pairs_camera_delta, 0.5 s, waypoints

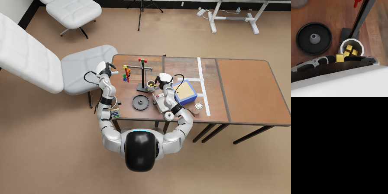R 68 -80 1124, -59 29 75, 10 -90 43, 17, tips -19 120 167, -20 148 171, -20 111 95, -39 113 88, -57 125 83. L -195 -180 1062, 62 -8 78, -55 -76 36, 22, tips 5 118 169, 5 152 171, 13 112 98, 34 115 95, 53 125 92. Camera 1067, 0 -49 -87

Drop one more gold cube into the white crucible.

R: position x=-13 y=-15 z=+23 rotation rx=-2.0 ry=+3.6 rz=+7.0 grip=-17 thumb thumb_x=+0 thumb_y=+0 thumb_z=+0 index index_x=+0 index_y=+0 index_z=+0 little little_x=+0 little_y=+0 little_z=+0 | L: position x=+0 y=+0 z=+0 rotation rx=+0.0 ry=+0.0 rz=+0.1 grip=+4 thumb thumb_x=+0 thumb_y=+0 thumb_z=+0 index index_x=+0 index_y=+0 index_z=+0
